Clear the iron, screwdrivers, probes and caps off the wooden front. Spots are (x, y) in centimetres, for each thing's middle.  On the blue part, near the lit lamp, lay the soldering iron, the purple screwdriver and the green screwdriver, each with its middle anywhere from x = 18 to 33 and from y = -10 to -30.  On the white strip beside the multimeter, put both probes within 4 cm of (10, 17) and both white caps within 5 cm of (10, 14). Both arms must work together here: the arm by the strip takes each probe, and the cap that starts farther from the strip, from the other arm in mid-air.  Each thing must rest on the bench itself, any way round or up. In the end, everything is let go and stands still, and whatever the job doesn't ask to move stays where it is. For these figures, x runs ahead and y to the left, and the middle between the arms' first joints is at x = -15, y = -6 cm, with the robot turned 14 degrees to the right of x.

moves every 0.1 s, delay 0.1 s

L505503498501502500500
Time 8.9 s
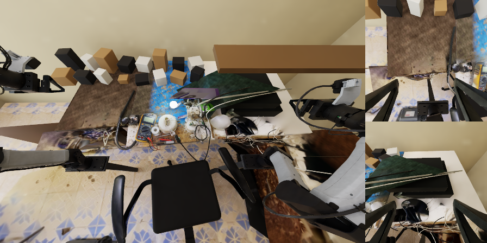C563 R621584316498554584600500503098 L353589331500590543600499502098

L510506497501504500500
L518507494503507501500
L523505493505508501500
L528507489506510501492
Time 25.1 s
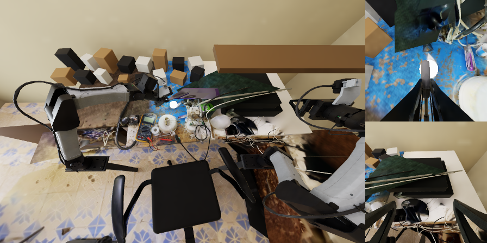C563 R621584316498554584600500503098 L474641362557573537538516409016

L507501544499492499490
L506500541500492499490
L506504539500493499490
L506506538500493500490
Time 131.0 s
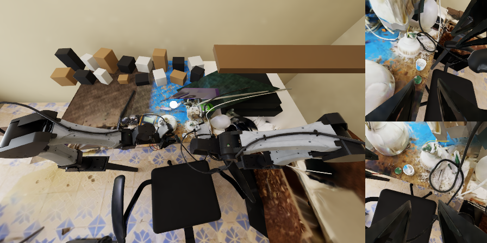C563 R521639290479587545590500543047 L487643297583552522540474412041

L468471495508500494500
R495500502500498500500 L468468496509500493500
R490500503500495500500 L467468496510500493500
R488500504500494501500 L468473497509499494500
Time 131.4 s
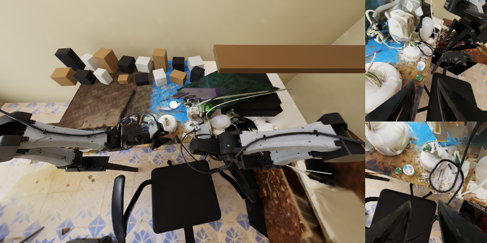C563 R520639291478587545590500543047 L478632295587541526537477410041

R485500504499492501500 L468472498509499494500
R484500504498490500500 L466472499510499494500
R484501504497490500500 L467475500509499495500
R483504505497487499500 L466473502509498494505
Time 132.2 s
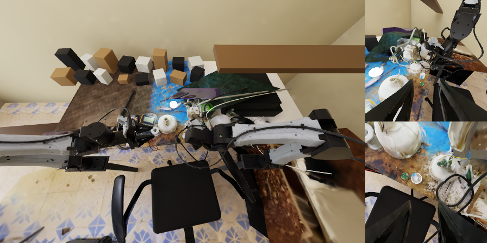C563 R513641296473588538582500558047 L464610292593520530533485407046

R481507505496483497500 L469485499508500497500
R482508505496482497500 L470483499508500496500
R482508504495482497500 L472486499507500497500
R483508504495483498500 L474488498507500498500
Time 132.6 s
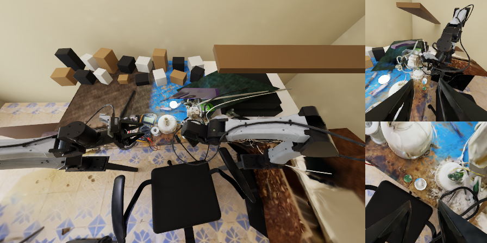C563 R508643300472591532572498569047 L456600292594509532533489406046

R486506501496486499500 L480495499505500499500
R488505500496487499495 L483500499505500500500
R487504500496488499495 L484504500504500501500
R488505502496489499500 L485504500504500501500
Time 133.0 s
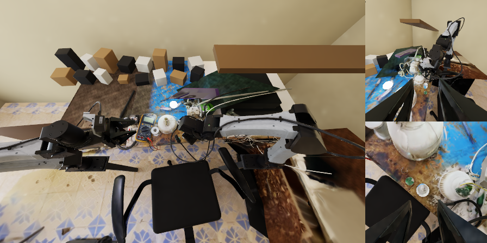C563 R505645302471592526564499577044 L451593291595501532532492406046

R491505501496490498500 L486504500503500501500
R494505499497491498500 L488507500503500502500
R493504499497491499500 L489509501502499502500
R495503498497493499500 L491511501502499503500
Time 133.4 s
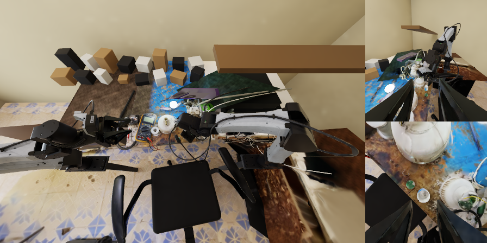C563 R502647303471593522558499582043 L448589290595497531531494405046

R498504497497496499500 L494512501501499503500
R501505496497498499500 L497510501501498503500
R502505495497498499500 L498509501
R502505495497498499500 L497509502
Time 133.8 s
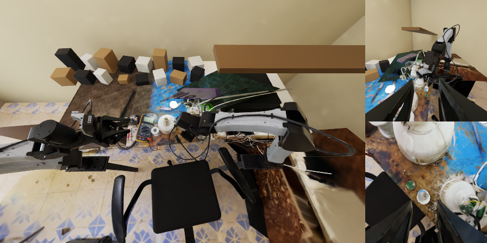C563 R502647304471593521555498583043 L448589290595497532531494405046

R502505496497498499500 L497509502
R502505496497499499500 L497508501
R502505496497499499500 L497508501
R502505496497499499500 L498508501
R502505496497499499500 L498508501
R502505496497499499500 L497508501
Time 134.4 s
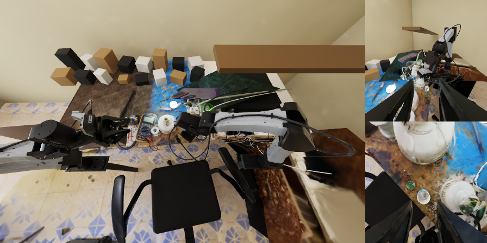C563 R502647304471593521555499583043 L448589291595497532532494405046

R502505496 L497507500
R502504497 L497507501
R502504498 L497507501
R502504498 L497507500
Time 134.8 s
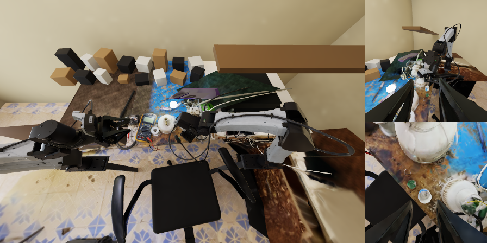C563 R502647303471594519555500584043 L448589291595497532532494406046

R502504499 L497507500
R502504499 L497507500
R502503499 L497507500
R502503499 L497507500
R502503499 L497506500
R502503499 L497506500
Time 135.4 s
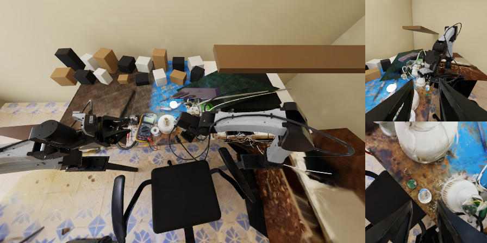C563 R502647303471594519555500584043 L448589291594498533533495406046

R502503499 L498506500
R502503499 L499507500
R502503499 L499506500
R502503499 L499506500
R502503499 L499506500
R502502499 L500506500
R502502499 L500506500
R502502500 L500506500
R502501500 L500506500
L500506500
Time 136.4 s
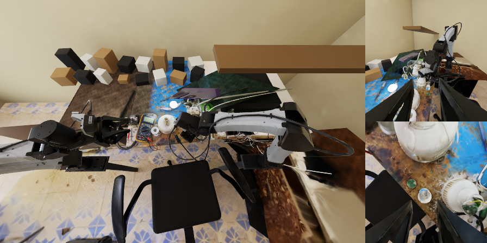C563 R502648303471594519555500584043 L447589291594498533533496406046

L500504500
L500502500
hold
hold
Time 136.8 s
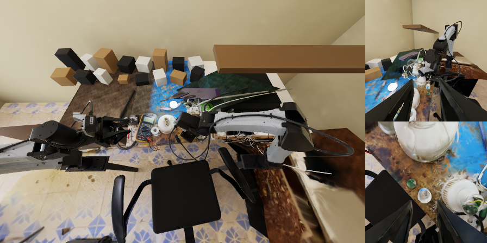C563 R503648303471594519555500584043 L447591291594499533533496406046

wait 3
R500510499
R500518498500500499500
R499519498
R497518499
R495514499
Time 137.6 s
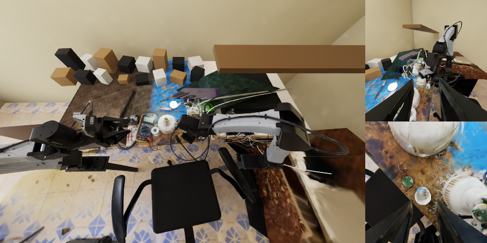C563 R504653303473595518555499584043 L447591291594499533533496406046

R495511500
R495510500
R495509500
R495509500
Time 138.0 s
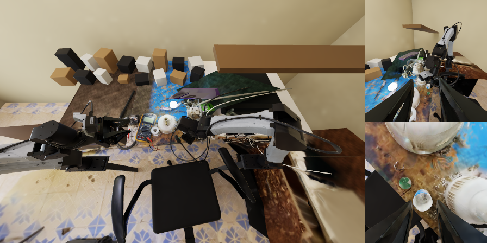C563 R503657303473595518555499584043 L447591291594499533533496406046

R496507500
R494501501
R491496502500500503500
R491495502500500503500
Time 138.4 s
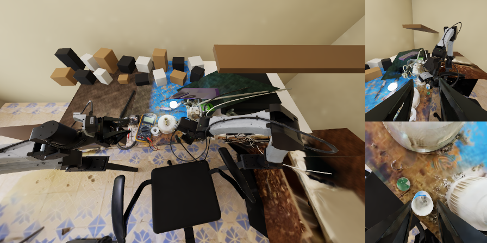C563 R503659303474595518555499584043 L447591291594499533533496406046

R491494502501500503500
R491494502501500503500
R491494502501500503500
R491494502501500503500
R491494502501500503500
R491494501501500503500
R491494501501500503500
R491494501501500503500
R491494501501500503500
R491494501500500503500
R491495501500500503500
R491495501500500503500
R489494502501500504500
R487493502501499504500
R490494502501500503500
R493495501
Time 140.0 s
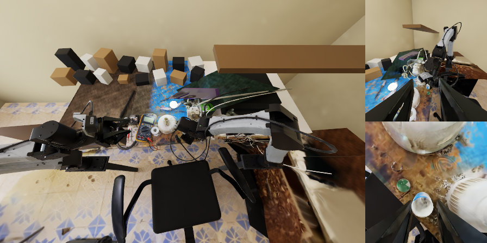C563 R503659303473595518555499584043 L447591291594499533533496406046

R494495501
R494495501
R494495501
R494495501
R494495501
R494495501
R495496501
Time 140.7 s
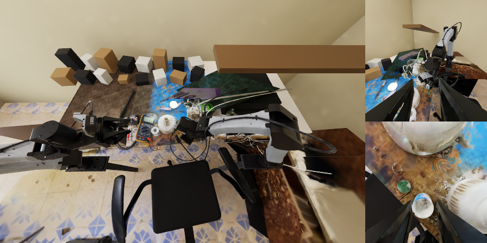C563 R502659303473594518555499584043 L447591291594499533533496406046

R495496500
R496496500
R496496500
R496496500
R496496500
R496496500
R496496500
R496497500
R497498500
hold
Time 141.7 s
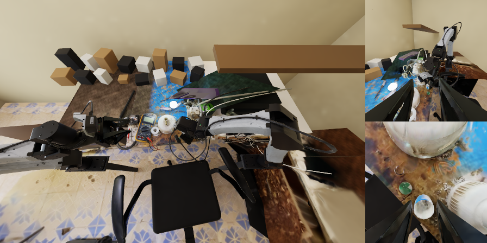C563 R501658303472594519555500584043 L447591291594499533533496406046

hold
hold
R499500500500500500460
R500500500500500500460
R501500500500500500474
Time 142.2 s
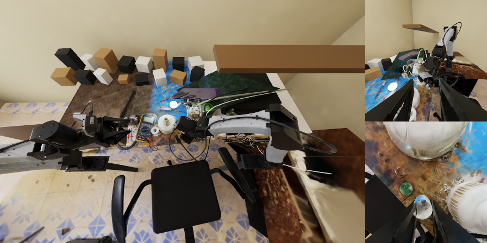C563 R501658304471594519555500584028 L447591291594499533533496406046

R501501499500500499474
R501501499500500499474
R496486501500500502490
R492471502501500504490
R493464501499500505490
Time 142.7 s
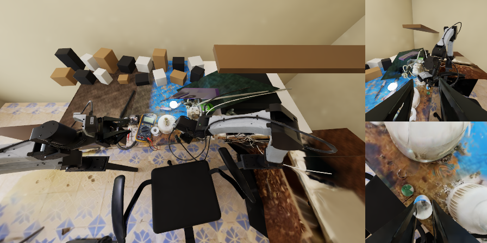C563 R500656304470593519555500584028 L447591291594499533533496406046

R495461501498501506490
R497461499494503511490
R496459500491505516490
R493458500488507519490
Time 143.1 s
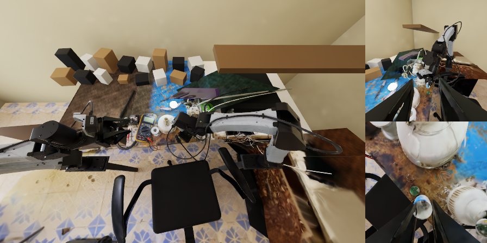C563 R496647304463591516555508583028 L447591291594499533533496406046

R494462497486507519490
R496470492484506518490
R497474491483506518490
R497474491483506518490
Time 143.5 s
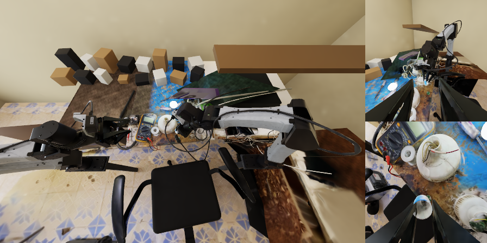C563 R491637305445583509556528578028 L447591291594499533533496406046

R497474491482506518490
R497473490482506518490
R497474489482506517490
R498475489481506517490
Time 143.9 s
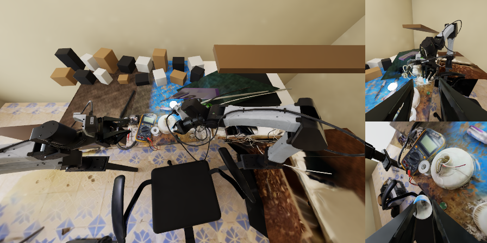C563 R486629304428570502551551569028 L447591291594499533533496406046

R499475489481506517490
R500476489480506516490
R501477488480505516490
R501478488480504515490
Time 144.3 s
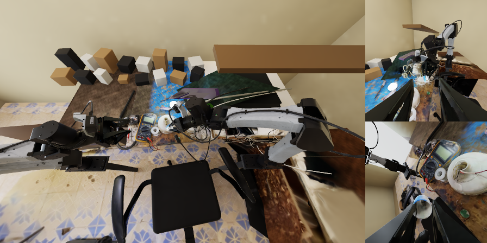C563 R480621302415552497541571557028 L447591291594499533533496406046

R501479488480504515490
R500486488479504513490
R499494487478503512490
R498495488478503511490
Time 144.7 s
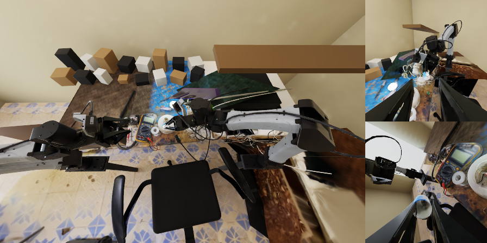C563 R477613300405531494525587542028 L447591291594499533533496406046

R498498491477503510490
R496504492477503509490
R495509493477503509490
R493508494477503509490
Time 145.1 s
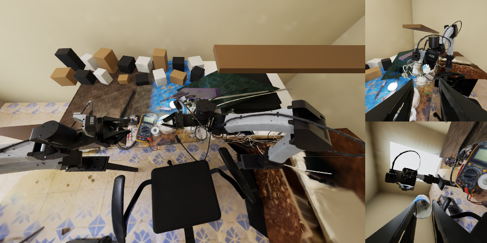C563 R474603299400507493505596527028 L447591291594499533533496406046

R492505496477503509490
R490500498477503511490
R488494500478504512490
R486492501478504512490
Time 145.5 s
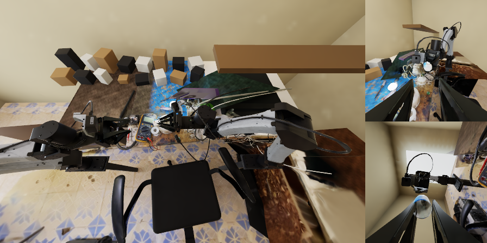C563 R470599297401485495485599506028 L447591291594499533533496406046

R484487501478504514490
R483488501482504511490
R483495501486504505490
R485498501490503503490
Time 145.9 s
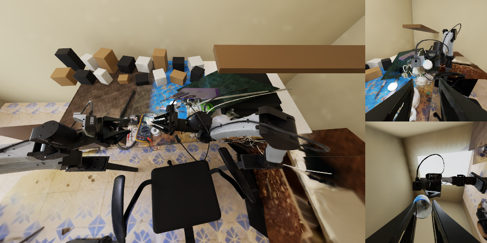C563 R465594296404472500472596492028 L447591291594499533533496406046

R488496501493503502490
R490499501495503501490
R493501500496502501490
R497507501497502499490
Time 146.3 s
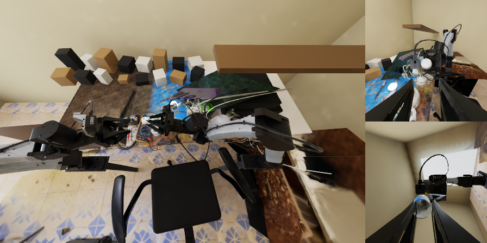C563 R461591296405468503468594486028 L447591291594499533533496406046

R500512502497502497490
R503512502498502497490
R504513501498501497490
R503513501498501497490
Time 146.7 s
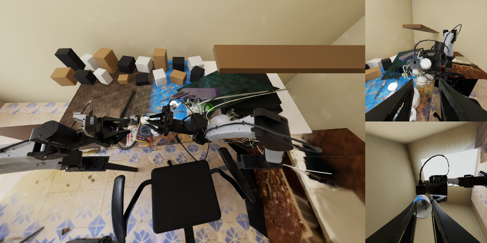C563 R461591296405468504468593485028 L447591291594499533533496406046

R503513501498501496490
R503514501499501496490
R503514501499501496490
R503514501499501496490
R503514501499501496490
R503514500499501496490
R503514500499501496490
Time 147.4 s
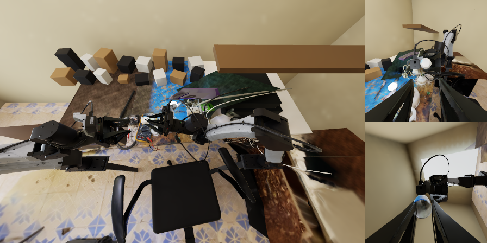C563 R461591296405468504468593485028 L447591291594499533533496406046

R503509501499501497490
R502507501
R502507501
R502507501
R502507501
R502507501
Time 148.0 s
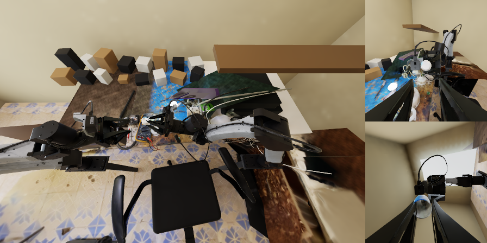C563 R461593296405469504469594484028 L447591291594499533533496406046

R502505501
R502502501
hold
R501498500
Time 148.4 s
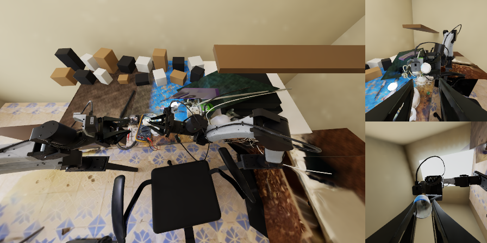C563 R462595296404471504471594484028 L447591291594499533533496406046

R501497500
R501497500
R501497500
R501497500
R501497500
R501497500
R501496500
R501497500 L510494504501500497500
R501496500 L521488507501500495500
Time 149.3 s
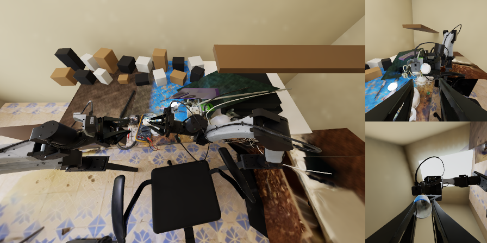C563 R462595296404472505471594484028 L447590291594498533533496406046

R501496500 L526492509
R501496500 L527494510
R501496500 L524488509501500497500
R501496500 L522486508501500497500
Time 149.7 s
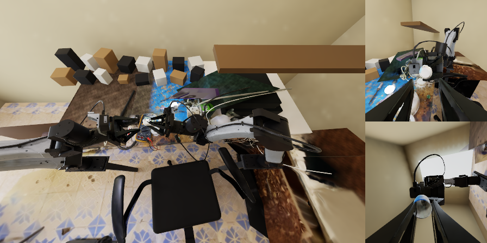C563 R462595296404472505471594484028 L455594294594499533533496406046

R501496500 L518485506501500497500
R501496500 L515484505501500496500
R501496499 L513484504501500496500
R501496500 L512485504501500496500
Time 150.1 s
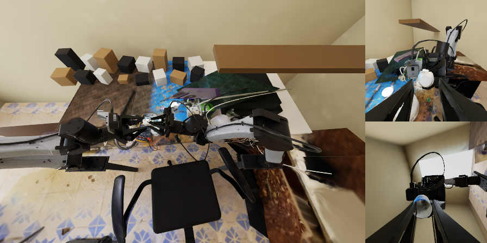C563 R462595296404472505471594484028 L461595295594500533533496406046

R501497500 L509484503501500496500
R501496500 L506486502501500497500
R501496499 L503488501501500497500
R501496499 L502491501
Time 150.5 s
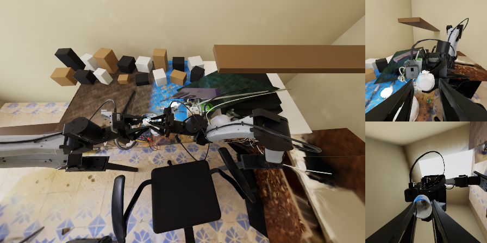C563 R462595296404472505471594484028 L462595296594500533533496406046

R501496500 L501492500501500498500
R501496500 L501494500
R501496500 L501494500
R501496500 L501494500
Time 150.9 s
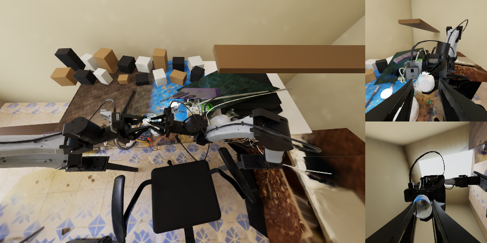C563 R462595296404472505471594484028 L462595296594499533533496406046

R501496500 L501495500
R501496499 L501494501
R501497499 L501494500
L501494500
L501494500
L501494500
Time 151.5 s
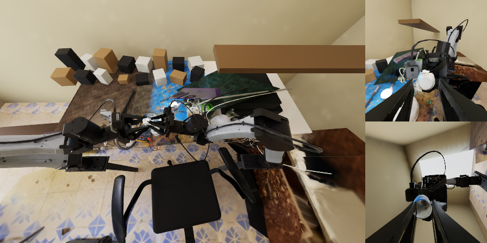C563 R462594296404471505471594484028 L462595296594499533533496406046

L501494500
L501494500
L501494500
L501494500
L501494500
L501494500
L501495500
L501496500
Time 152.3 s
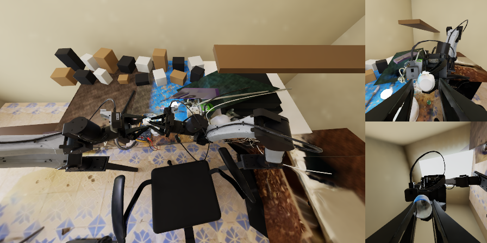C563 R462595296404471505471594484028 L462594296594499533533496406046

L501497500
L501497500
L500498500
L500498500
L501499501
L501501501499501500500
L500500501
L500499501500500499500
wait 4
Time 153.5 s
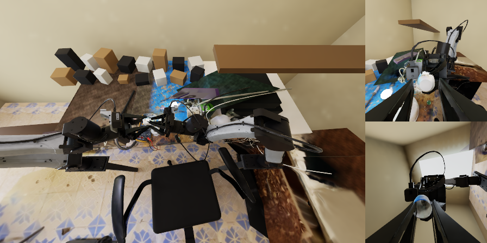C563 R462595296404471505471594484028 L463594296594499533533496406046

hold
hold
hold
hold
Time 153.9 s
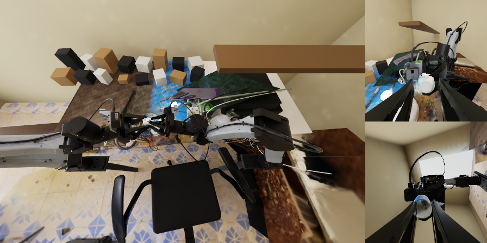C563 R462595296404471505471594484028 L463593296594498533533496406046

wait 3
L500501499500500500460
L500501499500500500460
L500501500500500501474
L500501500500500501474
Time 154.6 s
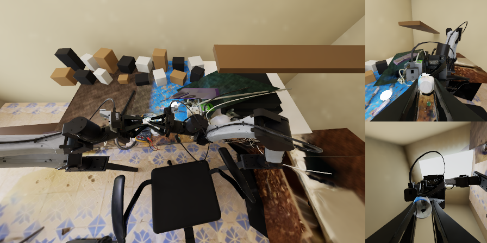C563 R462595296404471505471594484028 L463593296594497533533496406027

L500501500500500500474
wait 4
R500500500500500500522
R500500500500500500522
R500500500500500500518
hold
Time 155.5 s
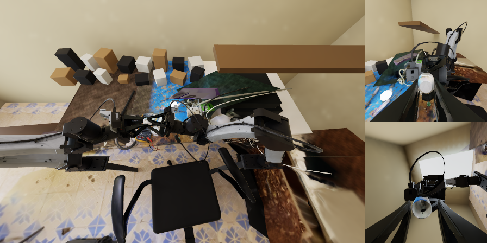C563 R462595296404471505471594484048 L463593296594497533533496406027

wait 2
R506504500 L497505499499501503490
R511508500 L493509498499502506490
R518510501 L490512498499503508490
R523511503501500498500 L487508499500503506490
